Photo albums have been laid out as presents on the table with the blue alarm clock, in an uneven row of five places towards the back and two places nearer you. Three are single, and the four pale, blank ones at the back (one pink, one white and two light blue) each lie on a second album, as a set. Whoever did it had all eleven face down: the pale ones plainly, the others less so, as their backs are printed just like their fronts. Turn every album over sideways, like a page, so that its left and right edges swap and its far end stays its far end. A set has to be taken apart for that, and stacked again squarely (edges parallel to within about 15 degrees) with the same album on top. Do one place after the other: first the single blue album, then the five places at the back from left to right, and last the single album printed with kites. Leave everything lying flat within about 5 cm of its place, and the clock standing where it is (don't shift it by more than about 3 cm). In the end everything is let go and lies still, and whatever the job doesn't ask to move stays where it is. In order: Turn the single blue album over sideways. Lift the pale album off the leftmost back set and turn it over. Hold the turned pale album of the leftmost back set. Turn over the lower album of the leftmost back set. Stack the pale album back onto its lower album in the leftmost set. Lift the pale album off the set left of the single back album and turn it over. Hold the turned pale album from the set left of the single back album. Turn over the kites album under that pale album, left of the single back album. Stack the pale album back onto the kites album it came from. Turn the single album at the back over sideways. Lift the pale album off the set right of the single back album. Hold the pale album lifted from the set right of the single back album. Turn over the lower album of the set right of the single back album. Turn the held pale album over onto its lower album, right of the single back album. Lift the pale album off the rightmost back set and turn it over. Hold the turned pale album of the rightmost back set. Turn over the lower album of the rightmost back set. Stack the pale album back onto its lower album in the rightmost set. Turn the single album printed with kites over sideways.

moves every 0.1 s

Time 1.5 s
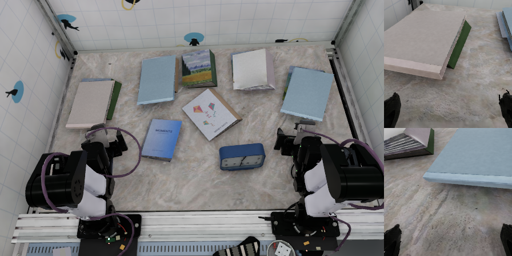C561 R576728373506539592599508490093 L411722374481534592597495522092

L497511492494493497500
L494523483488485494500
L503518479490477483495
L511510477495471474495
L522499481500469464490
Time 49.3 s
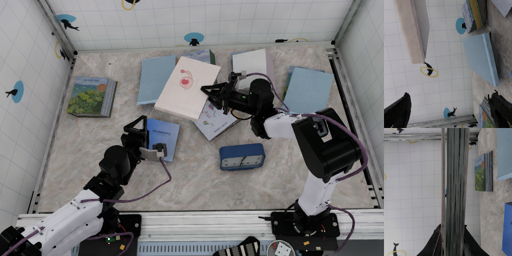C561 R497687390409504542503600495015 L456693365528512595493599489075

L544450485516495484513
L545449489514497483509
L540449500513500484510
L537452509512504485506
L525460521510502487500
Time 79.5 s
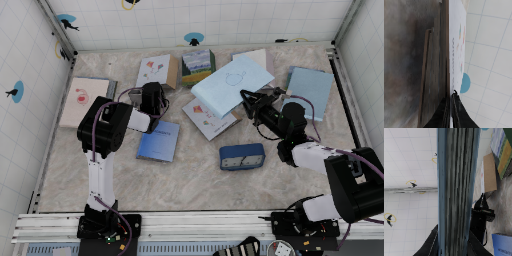C561 R527686385437505578501600495019 L452724429497535594482408534004

L509464505510502498497
L509464505510502498497
L509464505510502498497
L509464505510502498497
L508466505510502498497
L508470505509502499497
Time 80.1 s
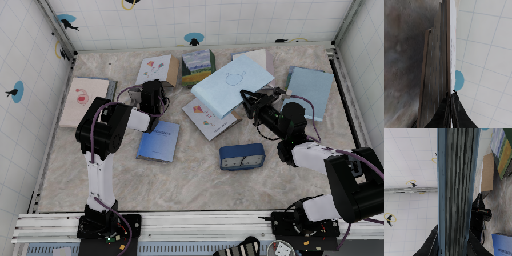C561 R527686385437505578501600495019 L453720430498532595482407531003

L506480504506501499498
L504490503503501499499
L501491504503500499499
L499492504503500499499
L499492504503500499499
L499491504503500498499
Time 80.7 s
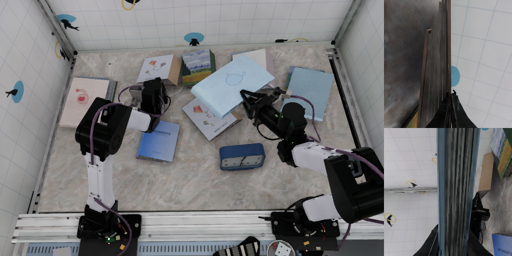C561 R527686385437505578501600495019 L455717430499529596482406528002

L500492504503500498499
L500493503
L501494503
L501496502
L500498501
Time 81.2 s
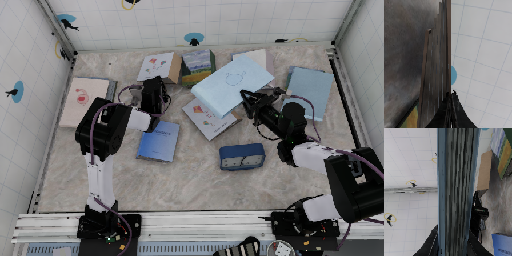C561 R527686385437505578501600495019 L455716430500527596482405526002

L500498501
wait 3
L500476500510505511499
L499454500520510523499
L498458498519514543499
L495474494514514560499
L494495492508511572499
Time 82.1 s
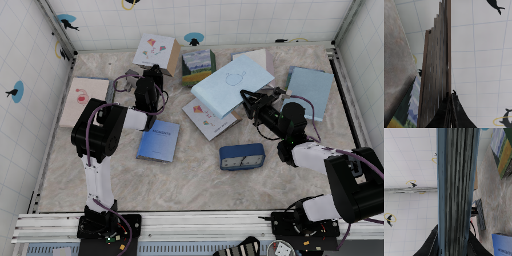C561 R527686385437505578501600495019 L455702432505509599511401508002

L494511491504509578499
L494516491503508581499
L494514491504508582499
L493511492506508582499
L493508492507508582499
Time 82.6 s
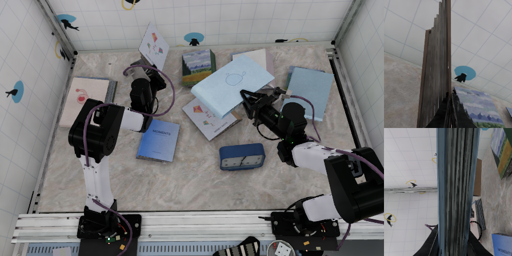C561 R527686385437505578501600495019 L454701432510508599590458495002

L493507492508508582499
L494507491508508582499
L494508491508508582499
L494509491508508582499
L494519491505510582499
